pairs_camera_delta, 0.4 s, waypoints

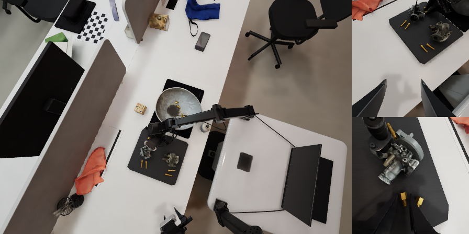R -150 155 919, -49 56 67, -79 -61 -8, 23. L -26 483 715, -39 -39 84, 82 -56 12, 59. Camera 967, 1 -20 -98

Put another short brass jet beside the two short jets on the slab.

R: position x=+39 y=-64 z=-89 rotation rx=+0.3 ry=+7.9 rz=+24.0 grip=-1 | L: position x=+0 y=+0 z=+0 rotation rx=+0.0 ry=+0.1 rz=+0.0 grip=+1
